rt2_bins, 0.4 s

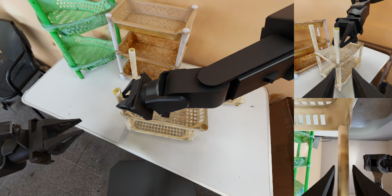R 394 97 265, 15 80 -58, -98 18 0, 30. L 321 205 261, 44 -90 -4, -90 -44 0, 29. Base. Camera 219 26 586, 50 0 -87, 0 -100 0

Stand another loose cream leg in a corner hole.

0 129 91 146 128 145 112 175 128 128 128 128 128 128 181 128 128 129
